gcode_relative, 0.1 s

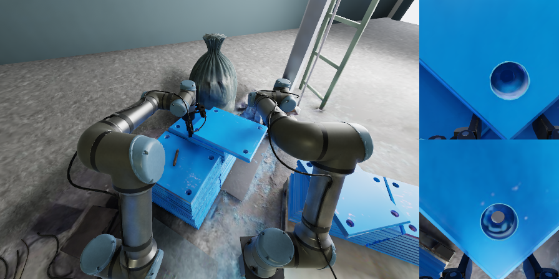R 659 -462 480, -5 6 -100, 98 22 -3, 57. L 613 25 500, -4 3 -100, -97 -23 3, 56. Camera -126 -62 1236, 68 -3 -73, -4 -100 1

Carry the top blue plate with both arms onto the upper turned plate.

T1 G91 G1 X-3.2 Y-4.8 Z-0.1 A0.0 B0.0 C0.0 S20.2
T2 G91 G1 X-3.0 Y-4.7 Z-0.2 A0.0 B0.0 C0.0 S19.8
